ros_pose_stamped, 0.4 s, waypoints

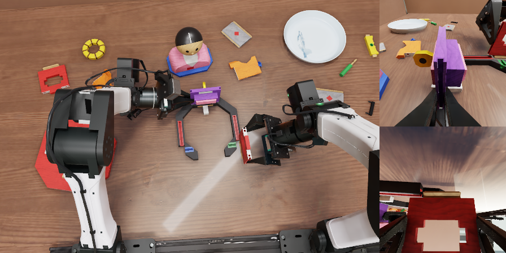R 245 -97 54, -3 71 -70, -100 -8 -4, 80. L 389 45 45, 3 -96 -26, -100 -3 0, 9. Camera 30 52 850, 33 0 -94, -6 -100 -2
right_pose: {position: {x: 0.2450, y: -0.0969, z: 0.0543}, orientation: {x: -0.682, y: 0.621, z: 0.271, w: 0.274}}
right_gripper: {position: 0.0797}
left_pose: {position: {x: 0.3892, y: 0.0448, z: 0.0451}, orientation: {x: 0.570, y: -0.553, z: 0.438, w: 0.422}}
left_gripper: {position: 0.0091}

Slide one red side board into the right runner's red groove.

right_pose: {position: {x: 0.2460, y: -0.0909, z: 0.0500}, orientation: {x: -0.675, y: 0.631, z: 0.269, w: 0.272}}
right_gripper: {position: 0.0395}
left_pose: {position: {x: 0.3874, y: 0.0444, z: 0.0443}, orientation: {x: 0.570, y: -0.551, z: 0.437, w: 0.425}}
left_gripper: {position: 0.0000}
